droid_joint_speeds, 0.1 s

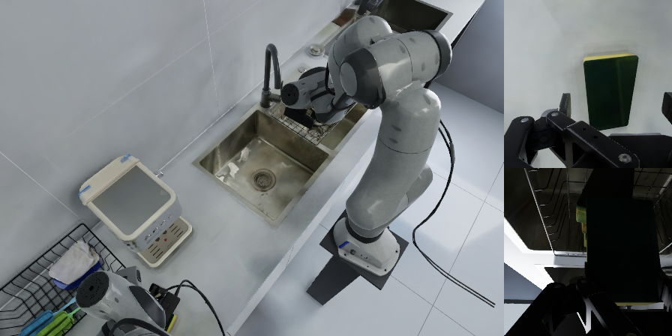R joints -15 13 -18 -138 -91 145 140, 408 -681 276, 2 -75 -66, 100 4 -1, 55. L joints -1 -17 2 -167 -2 145 -10, 312 302 264, -10 -2 -99, -21 98 0, 88. Camera 36 207 1236, 33 -40 -85, -77 -64 0

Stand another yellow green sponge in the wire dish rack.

[0.04, 0.22, 0.05, 0.10, 0.23, -0.13, -0.03, 0.82, -0.01, 0.21, 0.01, -0.04, -0.02, 0.25, 0.02, 0.00]
